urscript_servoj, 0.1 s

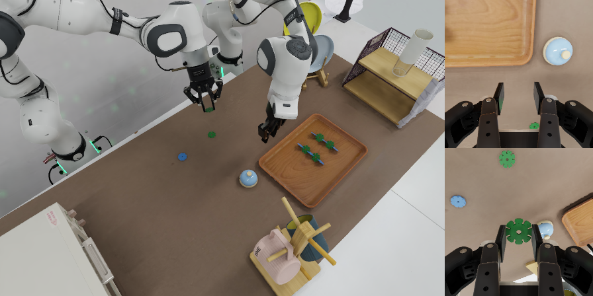R joints 68 -4 -7 -124 -28 125 -68, 323 30 188, 38 -6 -92, 53 84 16, 32. L joints -41 8 8 -113 -11 125 -24, 530 127 141, 0 -15 -99, 5 -99 15, 42. Camera 877 -376 957, -42 36 -83, 65 76 -1
servoj([1.1935, -0.0706, -0.1247, -2.1659, -0.4910, 2.1737, -1.1925]) # right
rq_move(162) # right
servoj([-0.7097, 0.1461, 0.1401, -1.9636, -0.1870, 2.1802, -0.4200]) # left
rq_move(133) # left

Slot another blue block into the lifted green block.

servoj([1.1782, -0.2220, -0.1297, -2.2633, -0.5739, 2.1546, -1.2825]) # right
rq_move(254) # right
servoj([-0.7611, 0.0897, 0.1090, -2.0337, -0.0929, 2.2161, -0.4866]) # left
rq_move(134) # left
